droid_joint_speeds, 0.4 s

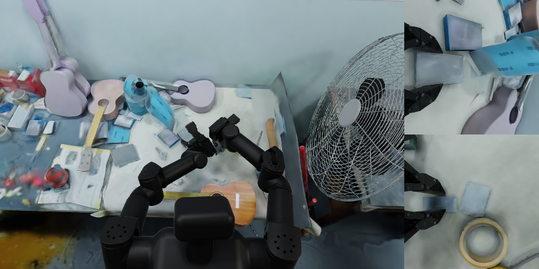R joints -72 -15 86 -52 -157 3 -74, 566 -98 14, 7 -7 -100, -72 -70 0, 33. L joints -56 1 -79 -51 100 -15 76, 622 81 15, 57 43 -70, 65 -76 7, 65. Camera -44 1 1249, 49 0 -87, 3 -100 1

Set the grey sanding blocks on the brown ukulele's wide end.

[-0.03, -0.08, -0.04, -0.17, -0.01, -0.07, -0.09, 0.80, -0.02, 0.07, 0.00, -0.17, -0.01, 0.00, 0.09, 0.51]
